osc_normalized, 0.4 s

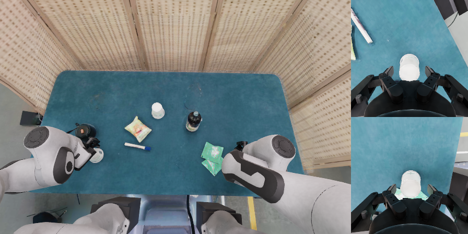R 288 -315 76, 0 6 -100, -100 1 0, 85. L 277 371 72, 1 -1 -100, -83 56 -1, 85. Camera 173 -28 869, 37 1 -93, 6 -100 1

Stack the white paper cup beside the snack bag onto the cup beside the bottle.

[-0.004, -0.004, -0.025, 0.000, 0.000, 0.000, -1.00, -0.002, 0.000, -0.025, 0.000, 0.000, 0.000, -1.00]
